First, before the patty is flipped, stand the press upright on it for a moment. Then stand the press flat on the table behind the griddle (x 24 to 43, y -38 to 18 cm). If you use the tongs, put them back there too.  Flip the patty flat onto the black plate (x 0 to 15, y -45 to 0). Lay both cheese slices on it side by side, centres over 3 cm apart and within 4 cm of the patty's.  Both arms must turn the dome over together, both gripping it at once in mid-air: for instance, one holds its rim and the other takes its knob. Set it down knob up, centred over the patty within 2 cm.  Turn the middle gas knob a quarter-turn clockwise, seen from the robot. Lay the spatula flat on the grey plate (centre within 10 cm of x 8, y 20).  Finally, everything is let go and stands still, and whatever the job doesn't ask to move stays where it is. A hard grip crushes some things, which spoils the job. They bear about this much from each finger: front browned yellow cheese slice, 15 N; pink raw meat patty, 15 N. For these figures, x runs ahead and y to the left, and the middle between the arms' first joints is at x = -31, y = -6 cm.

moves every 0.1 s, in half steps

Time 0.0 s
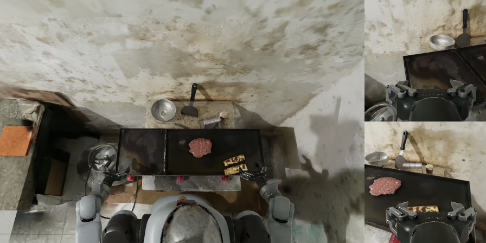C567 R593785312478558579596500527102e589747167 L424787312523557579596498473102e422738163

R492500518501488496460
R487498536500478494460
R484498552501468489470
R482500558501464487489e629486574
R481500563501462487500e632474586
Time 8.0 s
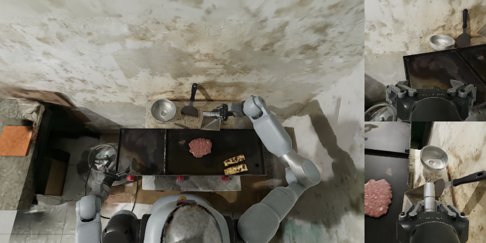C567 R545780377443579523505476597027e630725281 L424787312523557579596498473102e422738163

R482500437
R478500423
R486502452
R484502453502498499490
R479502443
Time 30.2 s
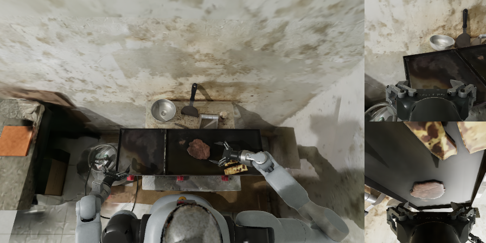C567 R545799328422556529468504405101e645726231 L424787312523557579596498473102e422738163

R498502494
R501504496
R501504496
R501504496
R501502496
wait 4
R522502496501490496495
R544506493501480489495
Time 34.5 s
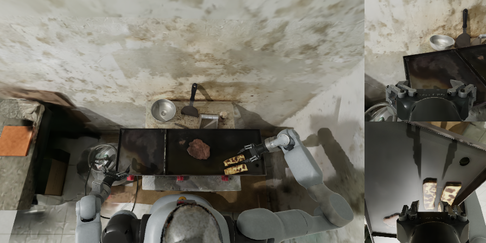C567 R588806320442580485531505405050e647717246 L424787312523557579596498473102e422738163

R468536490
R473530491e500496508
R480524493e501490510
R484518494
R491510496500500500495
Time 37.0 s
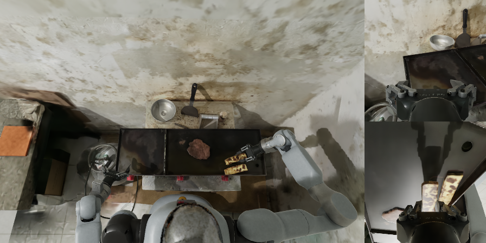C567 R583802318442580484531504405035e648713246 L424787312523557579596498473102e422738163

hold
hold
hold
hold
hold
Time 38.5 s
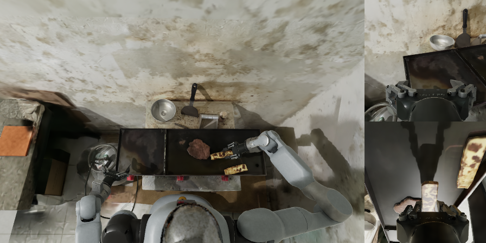C567 R562801323440580493517505402035e647716249 L424787312523557579596498473102e422738163

R421496506499510502500e493506529
R453498504
R452496506500504500500
R441498511500510500500
R421496508501510502500
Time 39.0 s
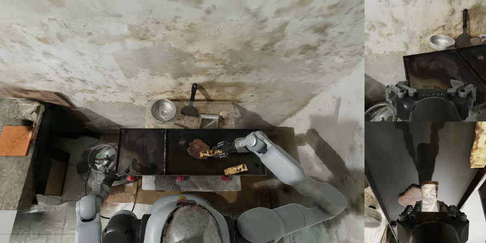C567 R545800326439579499508505400035e644719256 L424787312523557579596498473102e422738163

R451498502
R451506502500504500500
R443516511500510500500
R445512502e486510533
R470528497e490502525
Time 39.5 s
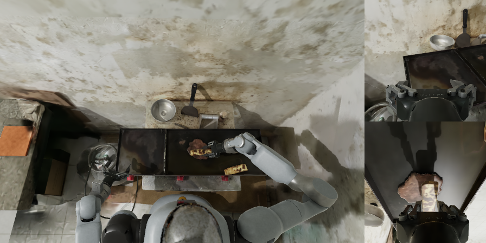C567 R533802327438578502502505400035e641723261 L424787312523557579596498473102e422738163

R486542504
R492542500
R498530499
R501516502
R500508500e500494506
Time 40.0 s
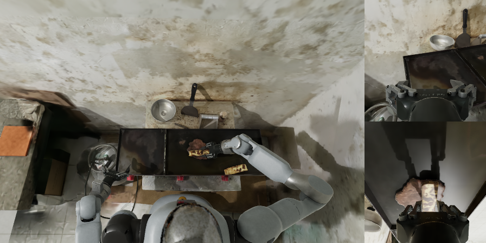C567 R531809328438579503502505400035e640725264 L424787312523557579596498473102e422738163

R500504500500502500520e502492506
R502502501500502500520
R502500499500500500514
hold
hold
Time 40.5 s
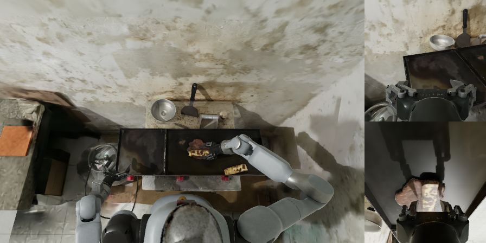C567 R531809328438579503501505400054e640724264 L424787312523557579596498473102e422738163

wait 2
R512480499
R523460500
R524440504
R519432501
R511456501
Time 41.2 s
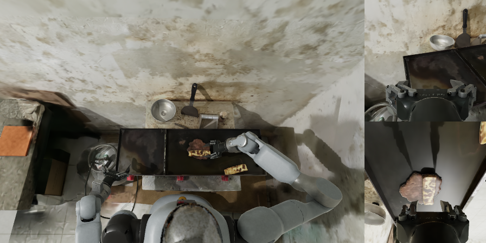C567 R536798327438579503502505400054e643719261 L424787312523557579596498473102e422738163

R502486501
hold
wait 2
R528504487498498499500
R556508477498494499500
R546508486
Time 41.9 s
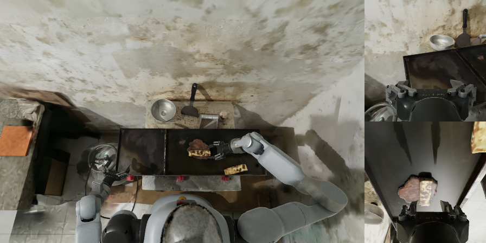C567 R542798325438579501504504400054e645716256 L424787312523557579596498473102e422738163

R546510486500498500500
R556508475500494500500
R574514475499494498500
R570512476499494498500
R572514475499494498500
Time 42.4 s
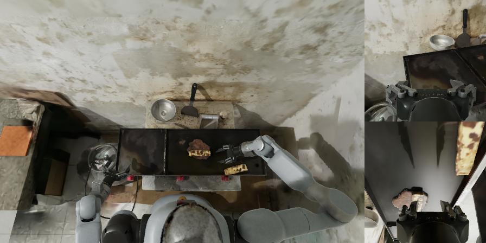C567 R556800319438579497511505401054e648711248 L424787312523557579596498473102e422738163

R570512476499494498500
R570514476499496498500
R570514474499494498500
R572514473499494498500
R570512476499496498500
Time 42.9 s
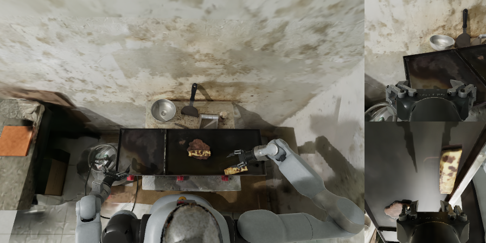C567 R572802312439579494517505402054e649706240 L424787312523557579596498473102e422738163

R566512477498496499500
R557510479498496499500
R547508484500496500500
R538508486
R532508490
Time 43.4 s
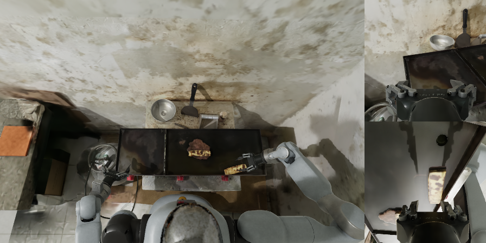C567 R584804308439579491521505402054e650703236 L424787312523557579596498473102e422738163

R526506489499498498500
R523504492
R517504494
R515504494
R515504494500498500500
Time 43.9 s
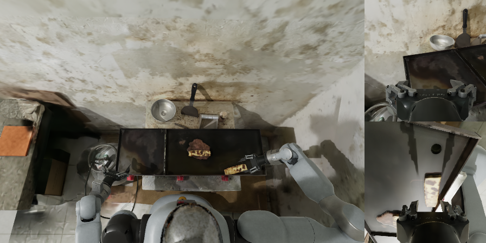C567 R588804306440579490522505403054e650702235 L424787312523557579596498473102e422738163

R515504494
R517504494
R511502495
R506502498
hold
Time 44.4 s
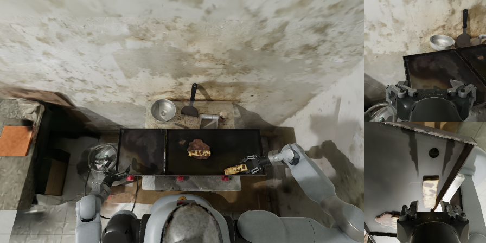C567 R590805305440579490523505403054e650702235 L424787312523557579596498473102e422738163

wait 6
R504518499
R506534500500498500500
R498534499
R487526499
R485520498
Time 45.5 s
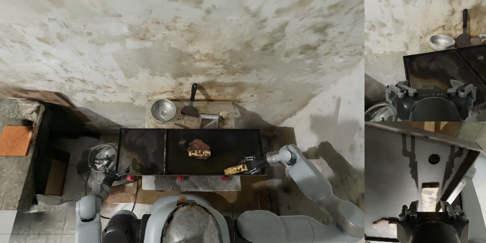C567 R590811305440579490523505403054e650704237 L424787312523557579596498473102e422738163

R485518498
R489510499500500500495
R494504500500500500495
R498500501500500500494
R498500501500500500494
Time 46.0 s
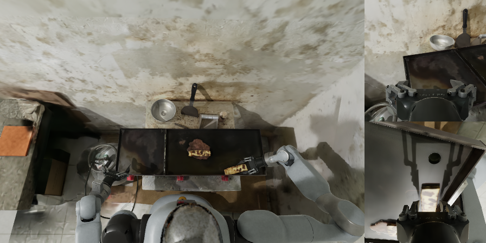C567 R588813305440579489524505403049e650705238 L424787312523557579596498473102e422738163

R498500501500500500494
R498500501500500500494
R498500501500500500494
R498500501500500500494
R500500500500500500494
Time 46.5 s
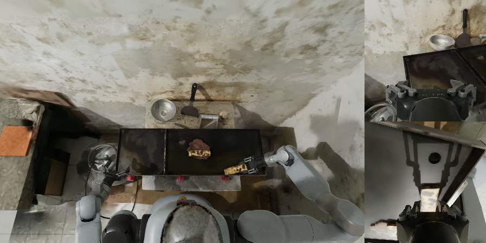C567 R588813305440579489523505403041e650705238 L424787312523557579596498473102e422738163

R500500500500500500494
R500500500500500500495
R500500500500500500507
R500478500
R500458500
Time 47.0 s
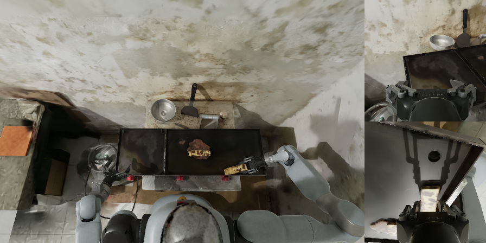C567 R588811305440579489523504403040e650704237 L424787312523557579596498473102e422738163

R501444502
R501444502
R501466504
R503488503
hold
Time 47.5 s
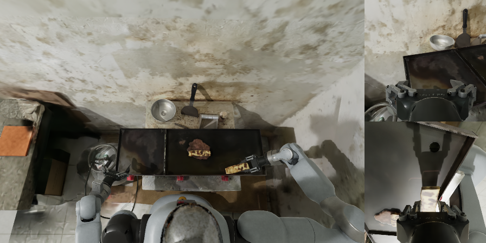C567 R587803305440579489524505403040e650701234 L424787312523557579596498473102e422738164

hold
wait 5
R475498517500504500500 L511500526498498499460
R449496534500506500500 L520502553493496498460
R453494527 L522496544498498499460e444516539
R453496527501504502500 L522496544498498499469e439508543
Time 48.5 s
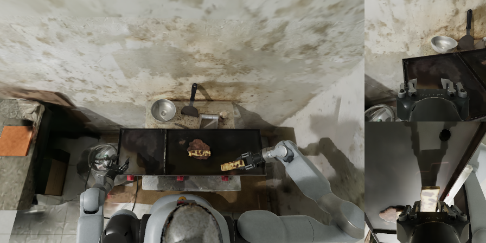C567 R581802310440580491520504402040e650704238 L426787320521560577597496476056e414742171

R447498534500508500500 L524504552491498498482
R430494541501506502500 L530498567493498498491
R458496523 L516504537
R461496525501504502500 L515506535494500500500e427474560
R449498534500508500500 L520506553493496498500e410472591
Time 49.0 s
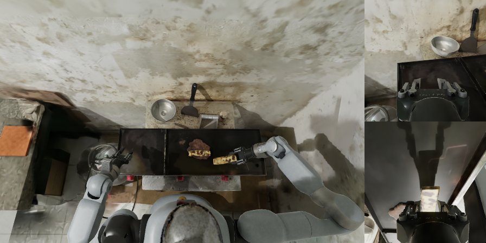C567 R569802317439579495514504401040e649708244 L432787332521564574598492479043e392739188

R432494540502506501500 L523502564494496502500
R458496521 L515504535
R458496523501502502500 L514502540496498499500e456482571
R449498534500506500500 L520506553493496498500e449480600
R432494542501508502500 L519502567494496500500
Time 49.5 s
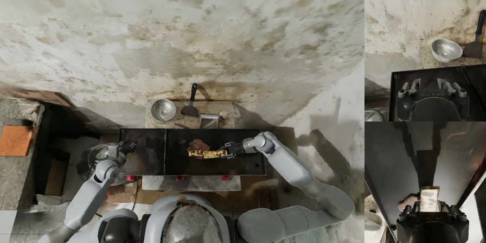C567 R556801326439579498508504400040e646713252 L437788346519567572598490483043e379737211

R461496525 L512504538
R458496523500502500500 L511502541496498501500e473476573
R449498534502506499500 L520504553492496500500e474476598
R432494542502506501500 L518500568494496500500
R460498523 L510504539
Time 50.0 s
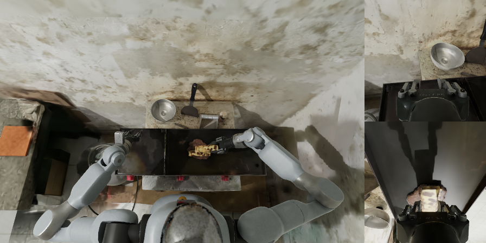C567 R544800333438579501504504400040e643718261 L442788358518570569598488486043e376738233

R467504523500504500500 L512504540496496499500e503506559
R466514529500506500500 L521504557491494498500e507508585
R454512529501504502500 L518498570493494498500
R472524518e485504531 L519508567493496498500
R486534508e490500523 L521514567491494498500e519498588
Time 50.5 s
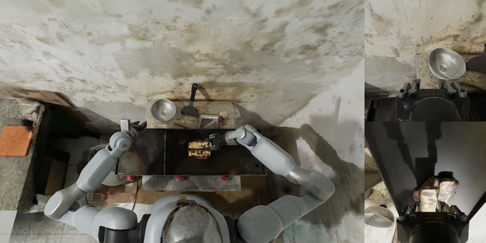C567 R536802338438578503501505400040e639721268 L447789370518574565598485491043e379741249

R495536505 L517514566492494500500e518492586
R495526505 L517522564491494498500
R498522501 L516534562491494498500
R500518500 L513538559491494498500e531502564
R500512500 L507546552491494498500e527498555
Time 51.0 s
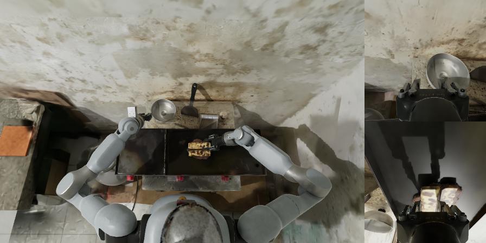C567 R535808339438579503501504400040e638722270 L453796387516579560598482497043e386742269

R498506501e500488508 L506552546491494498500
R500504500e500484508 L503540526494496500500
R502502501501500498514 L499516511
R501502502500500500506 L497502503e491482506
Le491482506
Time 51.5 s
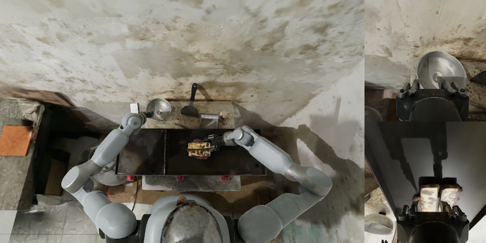C567 R535808339438579503501505400049e638721271 L454802392516581557598481500043e390742275

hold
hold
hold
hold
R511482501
